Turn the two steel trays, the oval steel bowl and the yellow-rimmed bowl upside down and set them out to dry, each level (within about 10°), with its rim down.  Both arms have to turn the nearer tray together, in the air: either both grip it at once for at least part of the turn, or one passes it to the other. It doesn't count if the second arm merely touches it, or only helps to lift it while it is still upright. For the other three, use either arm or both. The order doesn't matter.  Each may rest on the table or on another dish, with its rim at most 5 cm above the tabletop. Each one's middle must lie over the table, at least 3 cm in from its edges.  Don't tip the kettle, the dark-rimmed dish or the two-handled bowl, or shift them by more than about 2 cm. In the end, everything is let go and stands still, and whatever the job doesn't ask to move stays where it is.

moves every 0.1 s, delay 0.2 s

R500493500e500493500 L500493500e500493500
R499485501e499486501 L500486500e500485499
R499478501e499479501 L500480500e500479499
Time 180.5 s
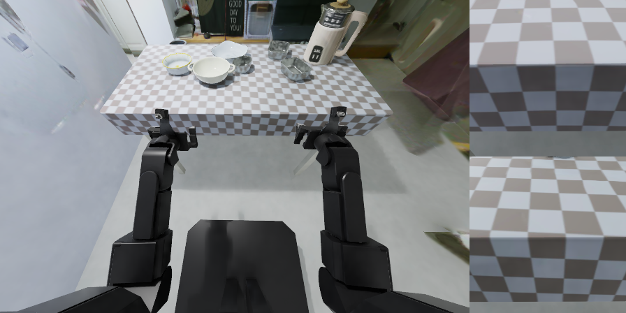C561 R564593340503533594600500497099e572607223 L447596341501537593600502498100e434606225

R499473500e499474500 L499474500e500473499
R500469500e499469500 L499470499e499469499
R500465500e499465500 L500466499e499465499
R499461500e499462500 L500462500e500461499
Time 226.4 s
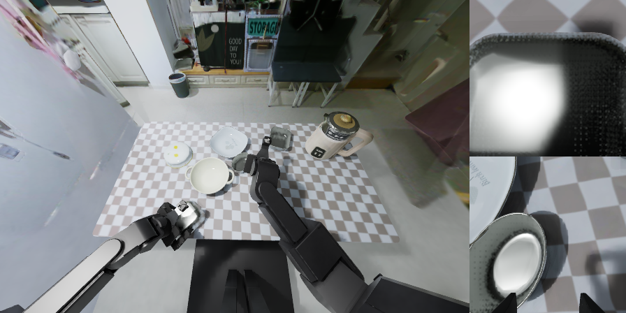C559 R523629320498581559596518479038e567609235 L453647267529591529569500428098e392574198

R502498502 L506502500
R505498502 L505500499501501498514
R503499501 L505500499
R502499501 L505498498
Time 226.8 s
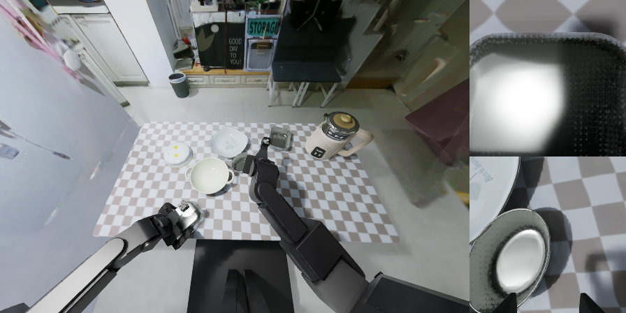C559 R522629319497581559596518480038e568609235 L453648267529591529569501428098e392574199

R502498501 L504497497
L503492497
L502489497
L502481496
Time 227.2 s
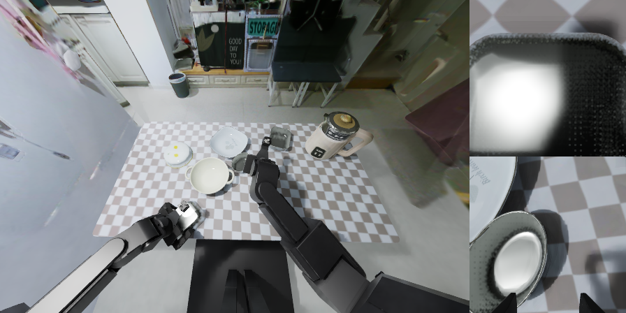C559 R523629319498581559596518479038e568609236 L453648267530591529569501427100e392574198

Re505498505 L499476495
Re505498505 L497468495
R499498501 L498463495
L497464493
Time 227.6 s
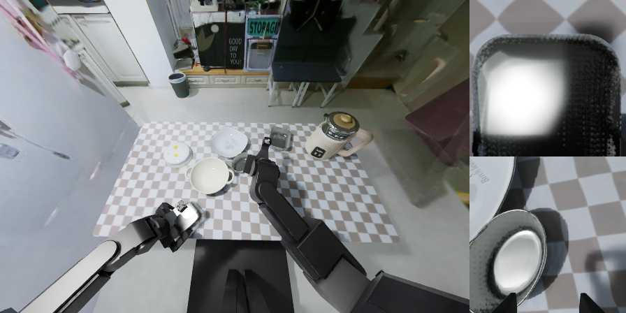C559 R523629319498581559596518479038e569608236 L452641266530591528569500428100e390570197

L496467492
L498480494
L501490497
L503496499
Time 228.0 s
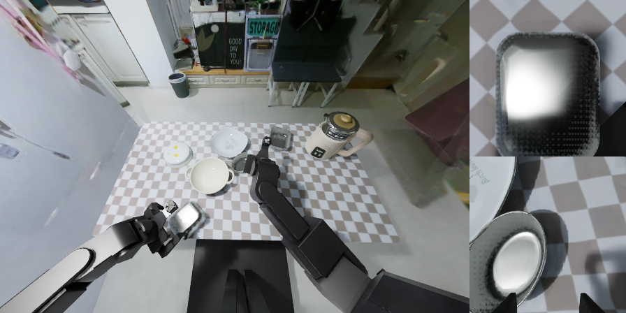C559 R523629319498581559596518479038e570608237 L450632264530591529569500427100e386563196

L503496499
L503496499
L503496499
L502497499
L501498499
hold
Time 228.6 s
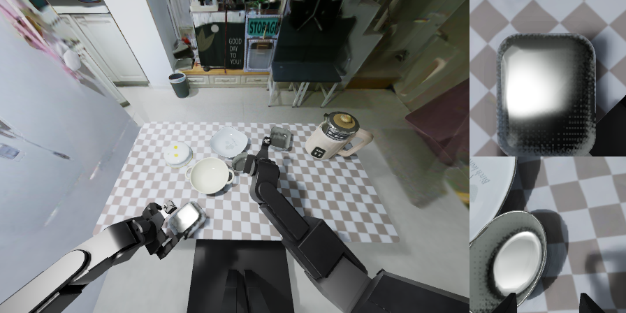C559 R523629319498581559596518479038e570608237 L450630263531591529569500427100e385562195

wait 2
R499511508497499501500
R498522517494499502500
R503529522492500500500
R506529522492501500500
